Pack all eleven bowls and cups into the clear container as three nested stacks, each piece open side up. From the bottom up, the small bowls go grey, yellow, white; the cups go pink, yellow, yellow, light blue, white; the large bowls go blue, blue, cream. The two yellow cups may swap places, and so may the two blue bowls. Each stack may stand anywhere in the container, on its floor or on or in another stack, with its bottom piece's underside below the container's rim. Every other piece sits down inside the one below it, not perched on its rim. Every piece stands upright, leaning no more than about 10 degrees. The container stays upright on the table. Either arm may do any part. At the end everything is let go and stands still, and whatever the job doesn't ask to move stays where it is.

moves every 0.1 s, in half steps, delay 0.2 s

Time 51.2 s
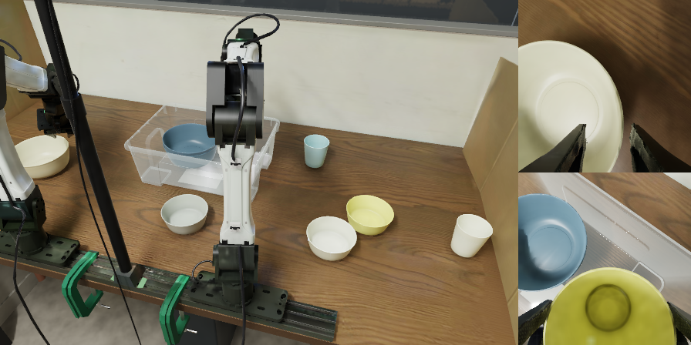C538 R484631488479583552593501536076 L353658494467586540591517538033

R500556494 L502544504
R498552494 L502532504
R500546496 L502524502
R500538496 L502516500
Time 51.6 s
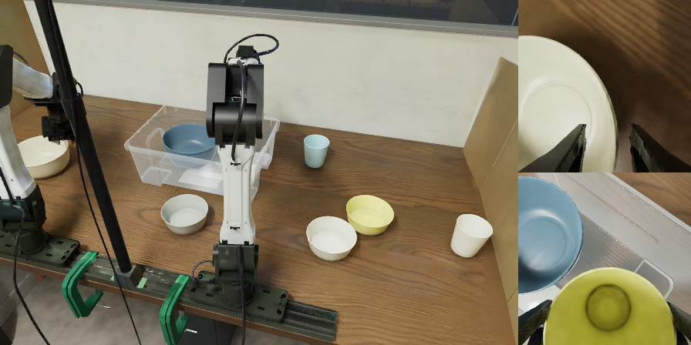C538 R484642487479583552593501536076 L353665495467586539591518537033

R500534496 L502510500
R500526498 L502506500
R500520498 L502506500
R500514500 L502504500
